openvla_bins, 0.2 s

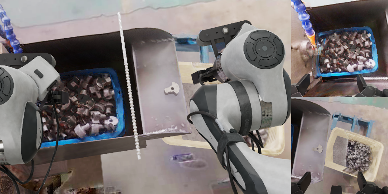R 189 -59 958, -2 5 100, 97 -24 4, 89. L -270 7 953, -5 6 100, 100 -1 5, 90. Camera 1855, 0 -33 -95

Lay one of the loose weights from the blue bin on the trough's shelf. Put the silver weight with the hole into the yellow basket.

122 130 140 123 129 127 254 133 128 142 124 129 131 255
